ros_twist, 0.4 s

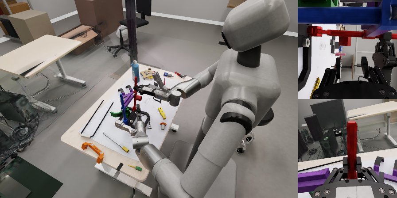R 512 -60 195, 100 5 2, 5 -98 -17, 14. L 451 33 118, 54 -84 -12, 7 -9 99, 35. Camera 95 614 844, 32 -65 -69, -90 -44 0

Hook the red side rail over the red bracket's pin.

right_twist: {linear: {x: 0.001, y: 0.011, z: 0.003}, angular: {x: -0.07, y: 0.00, z: 0.00}}
right_gripper: {position: 0.000}
left_twist: {linear: {x: 0.000, y: 0.000, z: 0.000}, angular: {x: 0.00, y: 0.00, z: 0.00}}
left_gripper: {position: 0.035}
